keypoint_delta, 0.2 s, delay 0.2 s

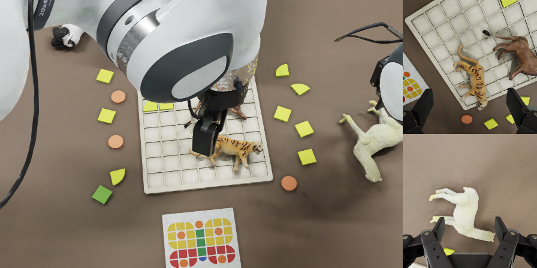R 313 779 419, 2 100 -1, 53 -1 -84, 74. L 26 761 403, 0 100 -1, 36 1 93, 88. Camera 860, 0 89 46, 100 0 0

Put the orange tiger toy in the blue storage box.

R496503500495498507498501498 L524521502494500503507501499
